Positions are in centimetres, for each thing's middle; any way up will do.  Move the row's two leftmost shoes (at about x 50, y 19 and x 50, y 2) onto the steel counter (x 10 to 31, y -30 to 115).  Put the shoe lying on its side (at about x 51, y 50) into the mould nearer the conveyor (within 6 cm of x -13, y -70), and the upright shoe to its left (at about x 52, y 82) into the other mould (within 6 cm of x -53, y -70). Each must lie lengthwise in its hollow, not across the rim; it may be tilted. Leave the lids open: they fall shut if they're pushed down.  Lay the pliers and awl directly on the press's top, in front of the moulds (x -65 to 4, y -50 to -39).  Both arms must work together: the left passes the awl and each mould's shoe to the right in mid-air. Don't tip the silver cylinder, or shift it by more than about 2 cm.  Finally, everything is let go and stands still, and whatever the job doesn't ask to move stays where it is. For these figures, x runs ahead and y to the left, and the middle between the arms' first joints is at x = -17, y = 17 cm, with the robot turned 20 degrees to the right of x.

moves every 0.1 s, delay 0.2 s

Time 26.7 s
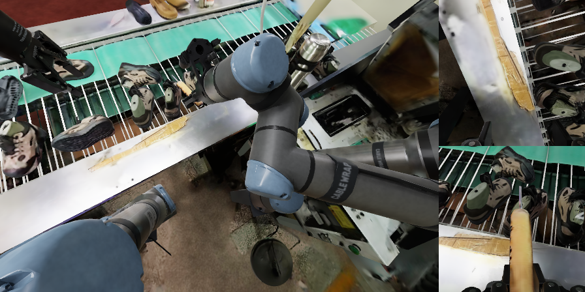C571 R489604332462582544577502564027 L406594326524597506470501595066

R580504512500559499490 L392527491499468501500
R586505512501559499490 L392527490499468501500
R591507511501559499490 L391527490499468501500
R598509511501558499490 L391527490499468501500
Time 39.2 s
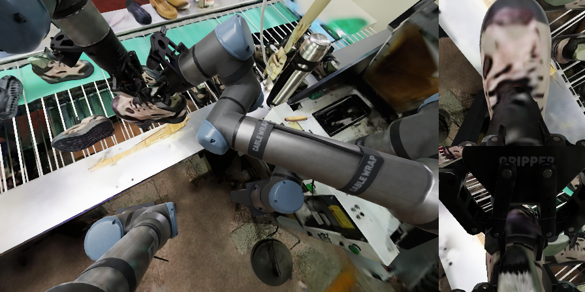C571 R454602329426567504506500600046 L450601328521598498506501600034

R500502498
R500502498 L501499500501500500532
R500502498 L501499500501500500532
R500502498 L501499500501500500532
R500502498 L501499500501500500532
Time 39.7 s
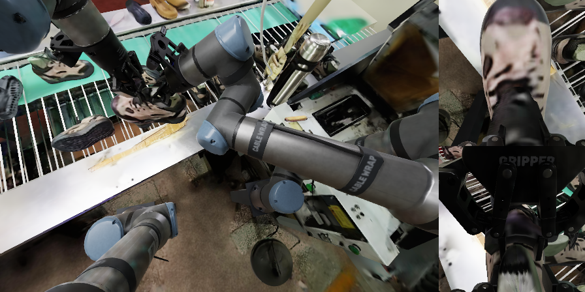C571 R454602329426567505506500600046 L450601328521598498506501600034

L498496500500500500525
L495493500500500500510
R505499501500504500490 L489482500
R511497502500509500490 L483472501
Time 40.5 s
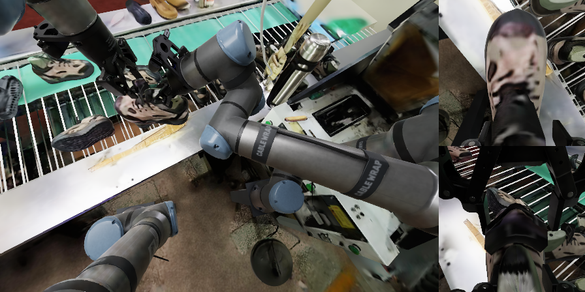C571 R457602328427568509513500599046 L446594328521598499506500600066

R573488513498555499490 L449501503500500500508
R578487513498557499490 L442513504
R580486514499559499490 L435524504
R581486514499559499490 L430532504
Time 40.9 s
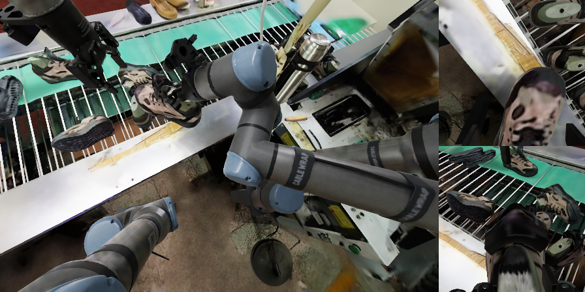C571 R471600331437569535550502587046 L437590329521598499506500600088

R583486513500559499490 L428536504
R584485513500559499490 L426538504
R589483512501559500490 L426539504
R594484512501559499490 L425540504
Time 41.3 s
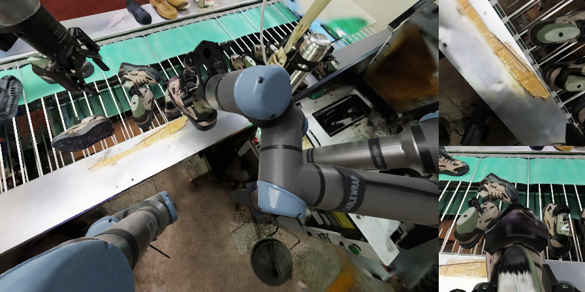C571 R490599333462572558585502553046 L421596330521598499506499600088

R601485510501559499490 L425540504
R608487509500558499490 L425540504
R613489507500556500490 L425540504
R617491506500553500490 L425540504
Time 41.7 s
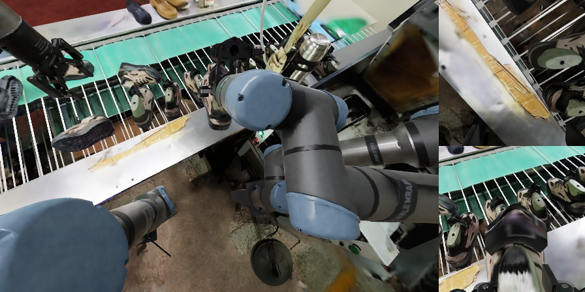C571 R512596336495573568600501506046 L403605331521598499506499600088

R618494504499549500490 L425541503499499500500
R618496503499546500490 L426542503498498500500
R618497501498543501490 L427543502498495499500
R618499500498541501490 L428545501497492499500
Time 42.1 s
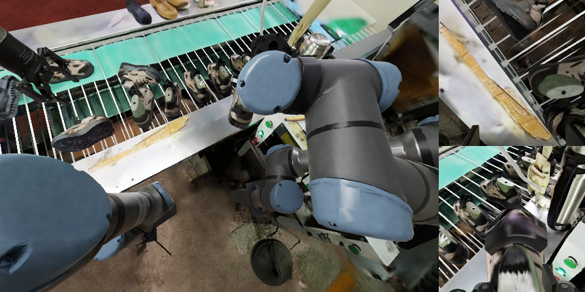C571 R539594338525573563593501462046 L385614332521598499505499600088

R618500498498539502490 L429546500496488498500
R617501497498537502490 L429547500495485498500
R617501492498535501490 L431550498494480498500
R616501487499533501490 L433552497493476498500
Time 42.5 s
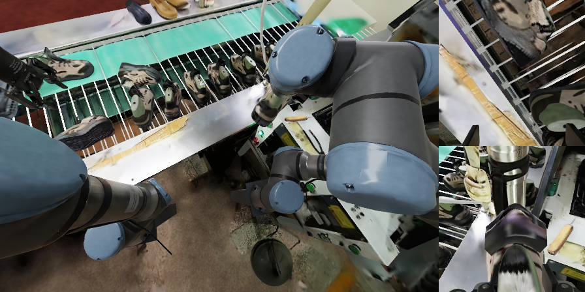C571 R567594339544575550574501433046 L368625333521598499499502600088

R615501478499530500490 L435555495492471497500
R613501470499528500490 L437556494491467497500
R610500460500524499490 L442555493490465496500
R606500453500521498490 L447554493490464496500
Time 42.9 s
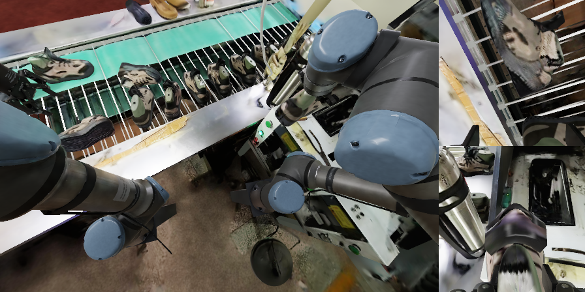C571 R594595336555576535553501415046 L352637332524597498481507598088

R602499444500517498490 L454549493491466496500
R598499437500514497490 L460545493491468496500
R594499431501511497490 L467538494493472497500
R592499428501509496490 L472533495494476497500
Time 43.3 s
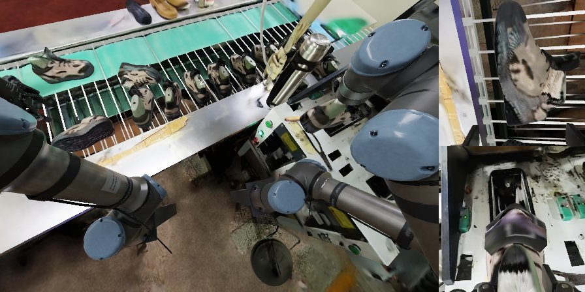C571 R620595326561576524536500407046 L339649331527596498454515587088

R590500426501506496490 L479525496495482498500
R589501424501504496490 L484520497496486498500
R588502423501501496490 L489513498497491499500
R587503422501499495490 L493509499498495499500
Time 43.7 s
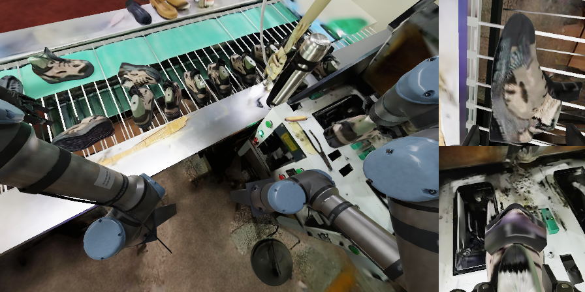C571 R642595310564574520529500404046 L333657329530596498437521575088

R587505421501497495490 L496505499499497500500
R587505420501495494490 L498503499
R589507418501492494490 L499502499
R590509416502490493490 L499502499
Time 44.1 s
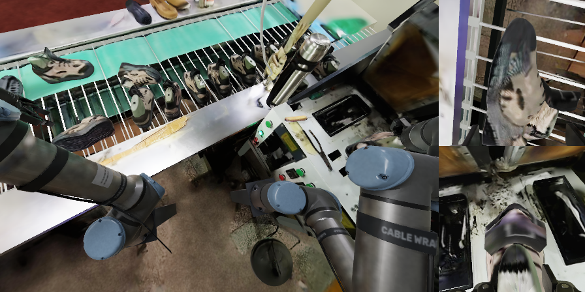C571 R662597293565573520529501404046 L331659329530595498433522571088

R588510416502488493490 L500502499
R585510417502486493490 L500502499
R574510426501487493490
R565507435501488494490
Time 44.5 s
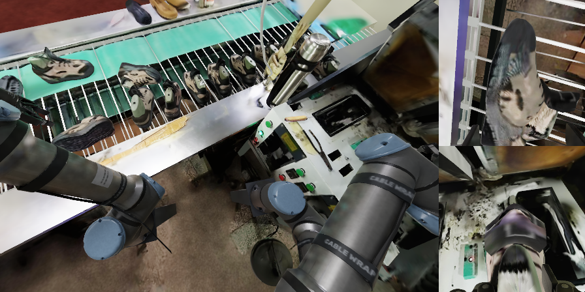C571 R682600276565571526535501407046 L330659329530595499433522571088

R549505449501491495490
R537504461501493496490
R524502475501496498490
R515500485
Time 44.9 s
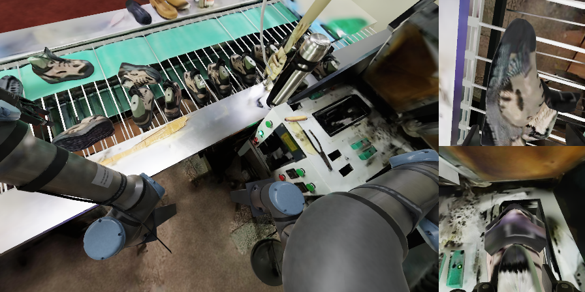C571 R698602261565568533545501411046 L330659329530595499433522571088

R508499492
R505498495
R503497497
R502497498
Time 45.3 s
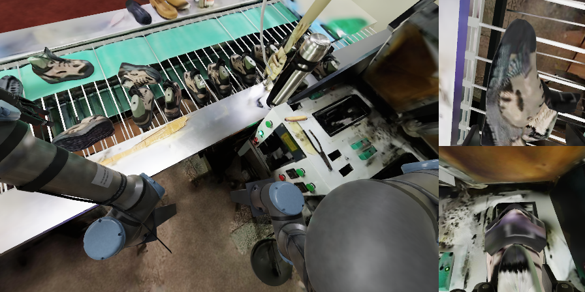C571 R702603256565567535547501412046 L330659329530595498433522570088

R501497499
R501498499
R501498499
R507502503 L496504496502500498500
R514507506 L493509491504500496500
R531519515 L485522479508500490500
R546530524 L478533468512500486500
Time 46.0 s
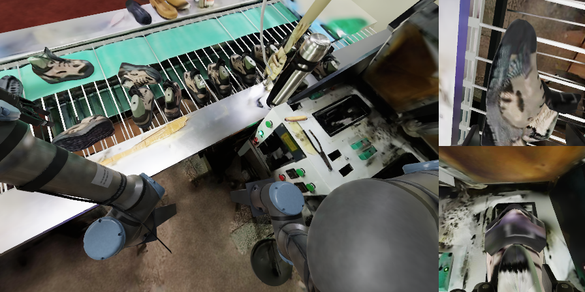C571 R703603256565567535547501412046 L330660329530595499433522571088

R561541532 L475541463514500483500
R570548537 L474545461515500483500
R567552536 L481544467513499485500
R561553532 L487543473511499488500
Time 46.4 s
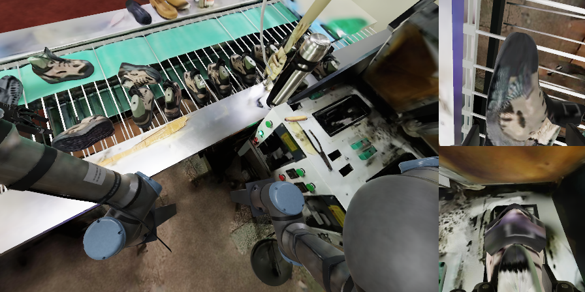C571 R713610261565567535547501412046 L326667322540592506435523573088

R545555524 L494541481508499492500
R531556516 L500539486505500494500
R519558510 L504538491503500497500
R510559505 L507538494
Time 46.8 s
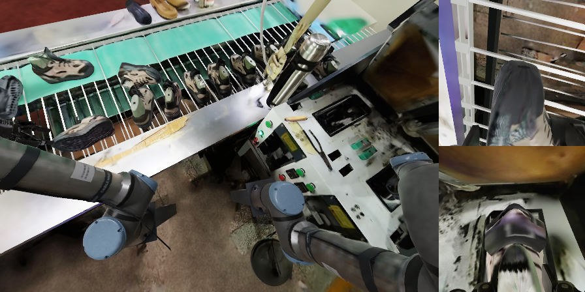C571 R727623269565567535547501412046 L322677315549586515437523574088

R503554501 L508534497
R500547499 L508530498
R496536497 L506520499501500500460
R493527495 L504512500501500500460
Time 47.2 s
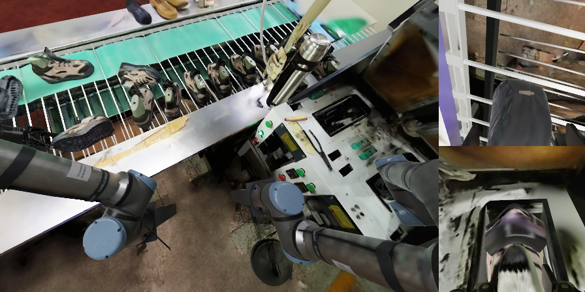C571 R730636271565567536547501412046 L323686313551584516438523575088

R493518495500500500524 L503505500501500500460
R495510496500500500524 L501501500
R497505497500500500524 L501499500500500500460
R499502498500500499524 L501499500500500500460
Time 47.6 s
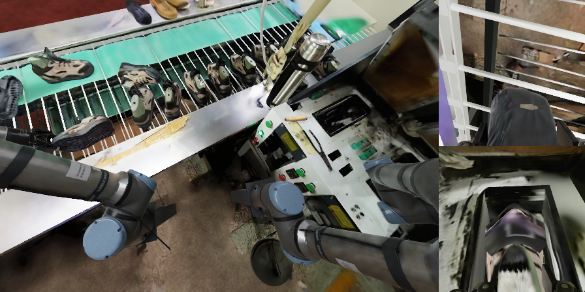C571 R729644270565567536547501412046 L324689313551584517438523575071

R494497495499500500518 L498493500498500502460
R489491492 L495488501496500505460
R473477487 L486486501495500505490
R460465482499501502500 L478485502496500506490
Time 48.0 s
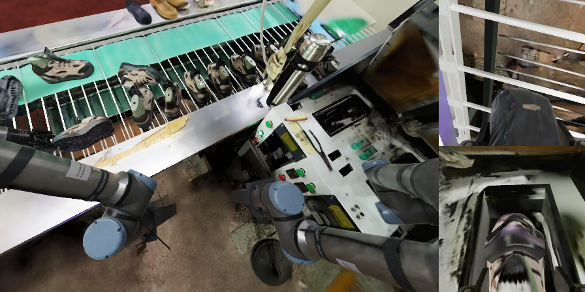C571 R728644270565567536548500412069 L324689313551584517438523575069

R442458487497501506500 L471487502501501507490
R428454494495502510500 L468489501506502508490
R416456506493504514500 L468491499514506513490
R407458516491504518500 L468492496521508518490
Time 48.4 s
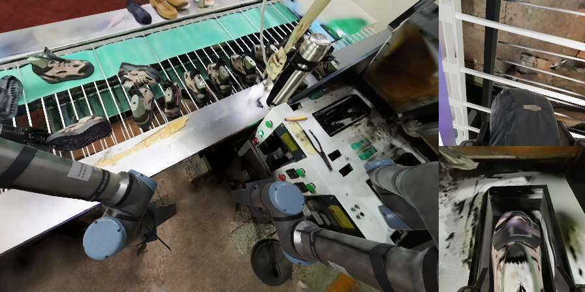C571 R720636267565568535547500412069 L320686313547587514437522575069

R402461524490504520500 L469490494527511523490
R399463529489504521500 L470487493531513527490
R399466535489501520500 L470487492534514528490
R400467540489499518500 L471487491536515528490
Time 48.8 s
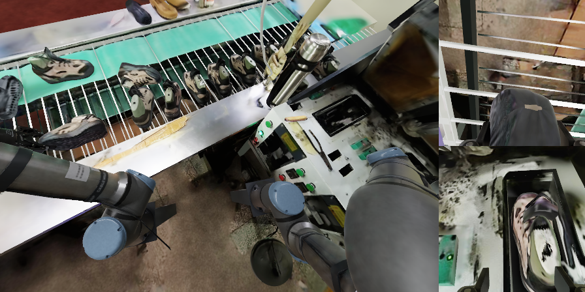C571 R699626271555578529545501411069 L313685312537589525440503580068

R402470546489495516500 L471489491537515527490
R404473551490492514500 L471490490539516526490
R407477557491489512500 L472493490540515523490
R409480561492486510500 L472495490541515521490
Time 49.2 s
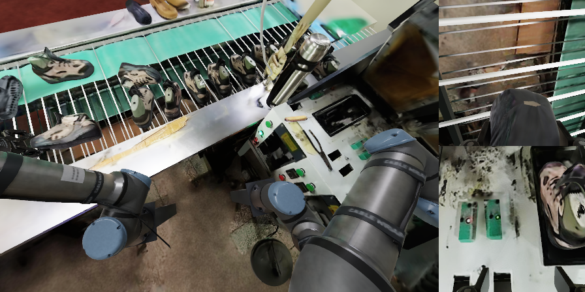C571 R675618281542588522545501411069 L306683310522585547454467582067

R412483565492483508500 L473500490542514518490
R414485568493482507500 L473503490543513515490
R415486570493480506500 L476505491539512512490
R415487571494480506500 L477506491536510510490
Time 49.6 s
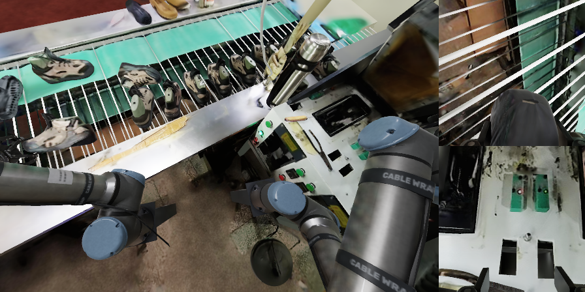C571 R653613296531593520555499416069 L300682308517568571472434570067

R414488570494479506500 L481506493528507507490
R412489569495479506500 L485505494522505505490
R408491564495479505500 L489504496514503503522
R405493561495479505500 L492504498509501502522
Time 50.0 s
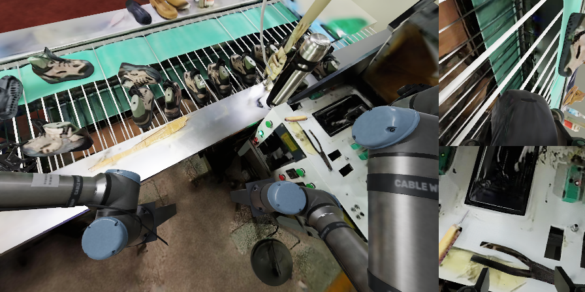C571 R633610314523595520568499427069 L295684306519546587484414549066

R401496554496479504500 L495504499505500501522
R398498549496479503500 L497504500503500501522
R395501541497479502500 L493503496501500500518
R393503535498479502500 L488501493
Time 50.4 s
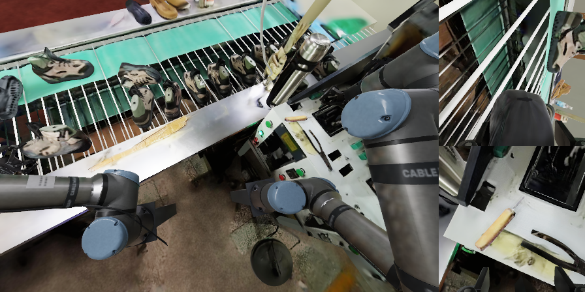C571 R610608329515597520580500440069 L293685305520538590487410541078

R391506527499480501500 L475498484
R389508521499480501500 L463496476
R388510515500480500500 L457494471
R388511511501481500500 L454493469
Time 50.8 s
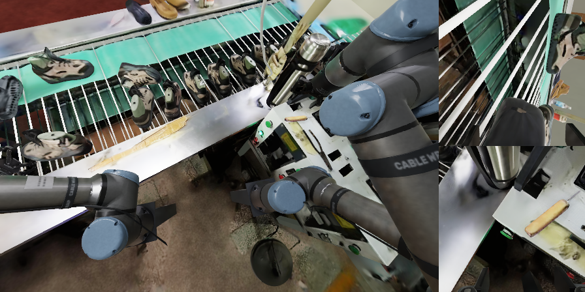C571 R585609338510597520589500455069 L291686304520537590487410540088

R388512509501481499500 L461488473497500500500
R387512507502481499500 L468483478494500500500
R387513507502481499500 L480468486487499500500
R387514507502481499500 L491455493480498499500
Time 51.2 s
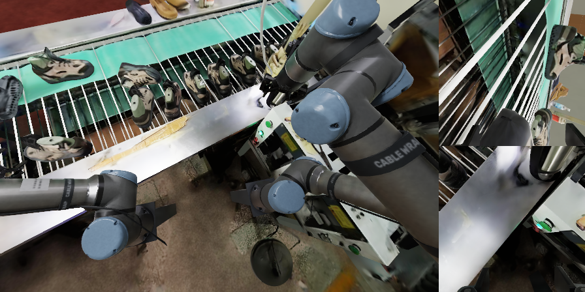C571 R558611342506597522595501470069 L280684297520538590487410541088

R388517509501482500500 L499436499472498500500
R389519511501483500500 L505422503465497499500
R390523515501484500500 L512417505461497499500
R391526518501485499500 L516414506459497499500
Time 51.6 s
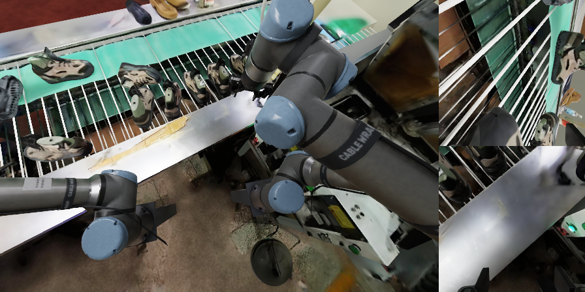C571 R531615344503597524599500485069 L277675294520551584486417554088

R393530522501487499500 L525423508460496500478
R395533525501488499500 L535433509461497500478
R397537528501490499500 L550450512464497500478
R399540531501491499500 L562465514466497500490
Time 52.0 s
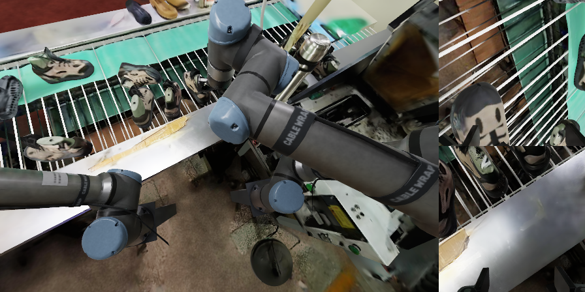C571 R505621348500597525600500498069 L281656296520575563483439578088

R402544535500492500500 L575478515467497500492
R404547538500493500500 L584489517468497499500
R408547539500494500500 L585495516470497500500
R412547538500495500500 L582498516472498500500
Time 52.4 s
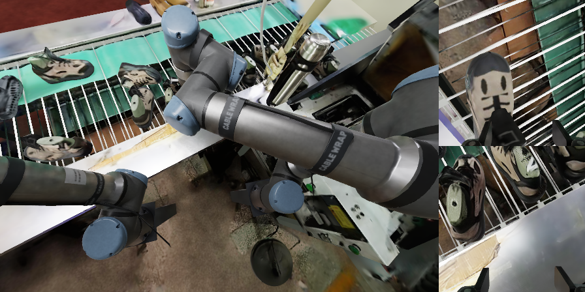C571 R480630355498597526600500505069 L295647299520590539481465592066

R423543534500496500500 L572499514476498500500
R433538530500496499500 L563499512479499500500
R448530524 L549499509484499500500
R461523518 L538499507488499500500
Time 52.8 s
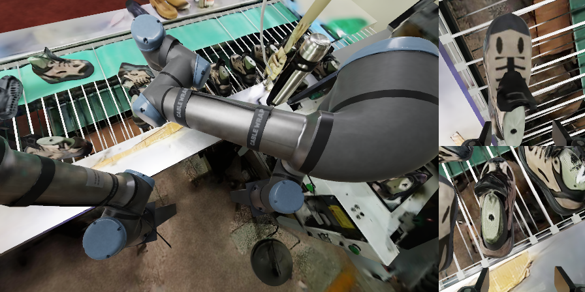C571 R459640364497597526600500510069 L314646303520596517479487597066

R475515512 L525499504492499500500
R485510507 L515499503495500500500
R492505504 L508499501
R496503503 L504499501
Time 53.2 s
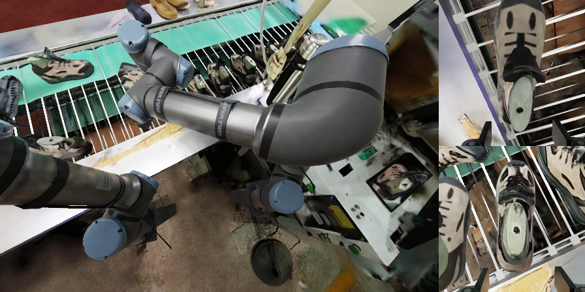C571 R449646368497597526599500512069 L324646305521598506478498598066

R499502502 L502499500
hold
hold
hold
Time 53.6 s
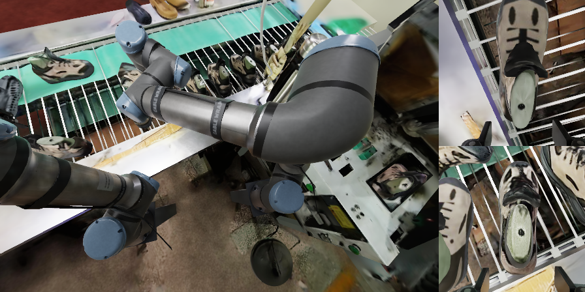C571 R447647369497597526599500512069 L326646305521598504478500598066

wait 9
R499505506 L496506500
R499511512500501501500 L492511500
R498524527500503501500 L482524499500502500500
R498536540500504501500 L474536497500504500500
R498543545500505500500 L473542497500504500500
R498546546500505500500 L475544497500504500500
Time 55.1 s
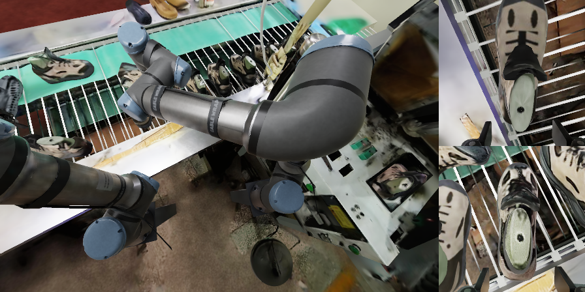C571 R447650372498597526599500511069 L324648305520598504479500598066

R498544538500504500500 L482543498
R499542531 L489542499
R499541523 L496541499
R499540518 L501539500
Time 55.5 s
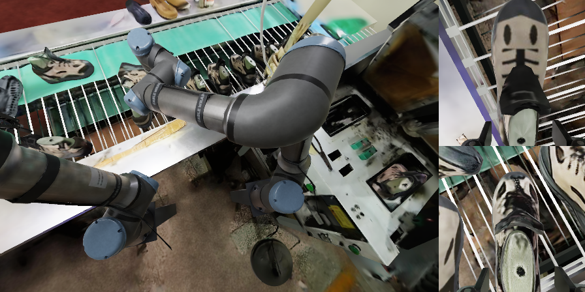C571 R447660383499597526600499507069 L318658305520598504482500598066

R499536513 L503535500
R499531510 L504530500
R499522506500500500460 L504521500500500500460
R500514503500500500460 L503513501500500500460
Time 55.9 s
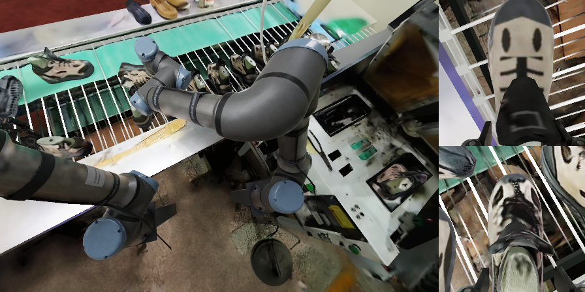C571 R446670387499597526600500506069 L318667305520598504482500598066

R500507501500500500460 L502507500500500500460
R500503500 L501503500
R500501500500500500460 L500501500500500500460
R500499500500500500460 L500500500500500499464
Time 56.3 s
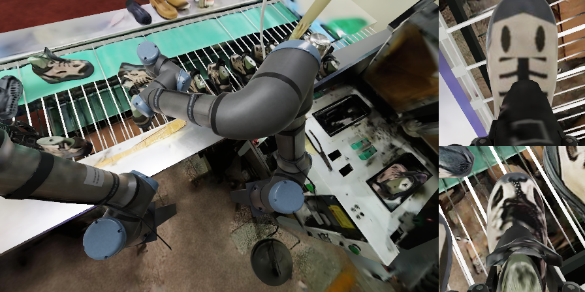C571 R446673389499597526600500506048 L319671305520598504482500598044

R501500500500500500460 L500500500500500499465
R501500500500500500460 L500500500500500499465
L500500500500500500465
hold
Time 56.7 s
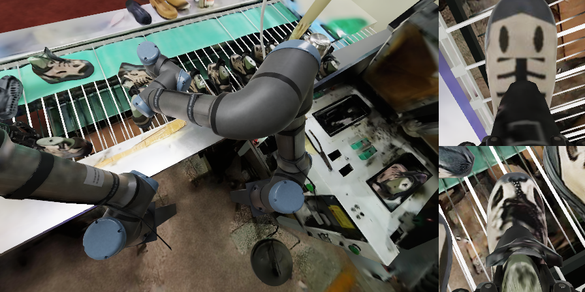C571 R446673389499597526600500506042 L319671305520598504482500598035

hold
R500491500 L499497500
R500483500 L499494500
R500461500 L499486500
R499439500 L499478500
R501422499500498501490 L499467500
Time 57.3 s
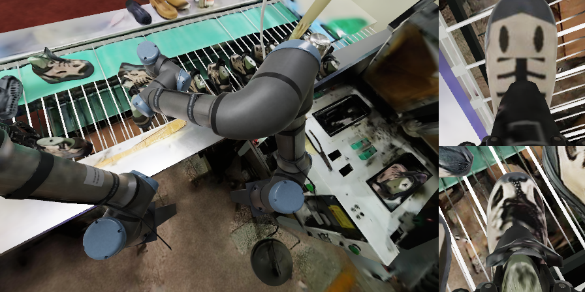C571 R447673388499597525600499506042 L319671305521598504482500598035

R504412496500496501490 L499459500
R512416489500489501490 L499450500
R519422482500483501490 L500443500
R531437471500472501490 L502439500
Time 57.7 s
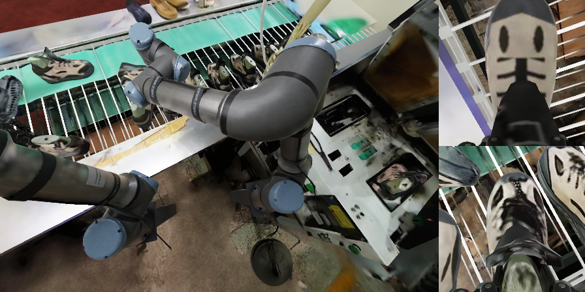C571 R447657388499597525600499508042 L319664305521598504482500598035

R542450461500463501490 L504436501
R552465452500454501490 L511436502
R557475447500448501490 L516437503500501500490
R559484445501445501490 L525440505
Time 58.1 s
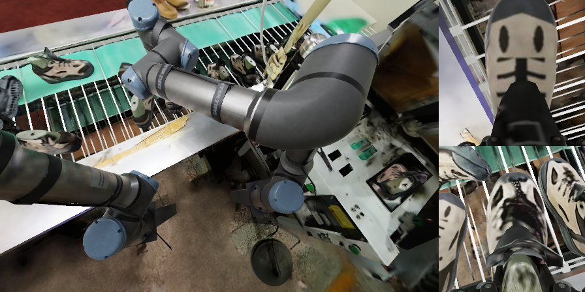C571 R453641382494597524596499528042 L319651305521598504482500598035

R559490445501443501490 L532444506
R556497447501442501490 L540450507500502500490
R554501449500442501490 L545455508
R550506451500441501490 L551461509500503500490
